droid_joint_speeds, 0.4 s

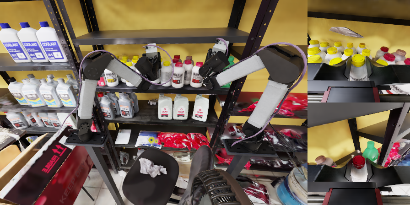R joints 43 90 45 83 76 -28, 357 -294 175, 80 -58 15, -56 -82 -15, 47. L joints -56 114 68 78 -55 24, 401 79 172, 95 7 30, 5 -100 7, 46. Camera -416 -8 443, 80 9 -59, 9 -100 -3

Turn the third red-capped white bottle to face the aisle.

[0.00, -0.03, 0.04, -0.05, 0.00, 0.00, 0.26, 0.00, -0.02, 0.02, -0.02, 0.00, 0.01, 0.27]
